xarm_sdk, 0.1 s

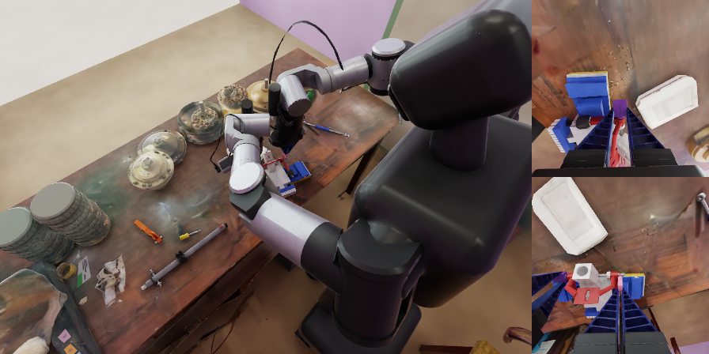R 417 -113 106, 8 -4 -100, -37 -93 1, 7. L 474 15 59, 10 -3 -99, 93 -36 11, 24. Camera 49 386 910, 37 -39 -85, -72 -69 0
right.set_servo_cartesian([417.1, -112.7, 105.9, 179.6, -5.3, -21.7])
right.set_gripper_position(59)
left.set_servo_cartesian([473.6, 14.8, 58.7, 173.9, -0.3, 68.8])
left.set_gripper_position(194)

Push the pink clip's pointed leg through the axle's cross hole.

right.set_servo_cartesian([417.1, -112.8, 106.0, 179.7, -5.3, -21.7])
right.set_gripper_position(0)
left.set_servo_cartesian([474.1, 13.1, 59.0, 173.8, -0.3, 68.8])
left.set_gripper_position(0)
